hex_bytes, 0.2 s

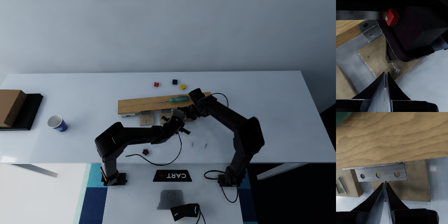R 88 904 474, -39 90 18, 91 40 -7, 3. L 62 912 453, 44 59 68, 83 2 -56, 3. Camera 933, -1 87 49, 100 1 0

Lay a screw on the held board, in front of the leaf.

80280A803800800800FD2800800800800800800FB6
